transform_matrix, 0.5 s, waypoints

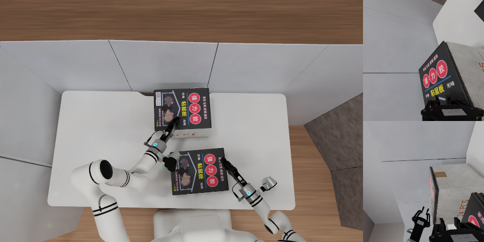R 314 -118 208, 79 61 -2, -2 -1 -100, 26. L 484 78 250, 78 -46 -42, -39 16 -91, 19. Camera 184 62 1372, 26 0 -97, -2 -100 0
right matrix: 0.611 -0.018 0.792 0.314 -0.792 -0.009 0.611 -0.118 -0.004 -1.000 -0.020 0.208; gripper: 0.026
left matrix: -0.486 -0.390 0.782 0.484 -0.872 0.156 -0.464 0.078 0.059 -0.907 -0.416 0.250; gripper: 0.019

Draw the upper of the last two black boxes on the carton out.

right matrix: 0.600 -0.003 0.800 0.384 -0.800 0.002 0.600 -0.110 -0.004 -1.000 -0.001 0.209
left matrix: -0.326 -0.594 0.735 0.629 -0.945 0.192 -0.265 0.059 0.016 -0.781 -0.624 0.248; gripper: 0.020
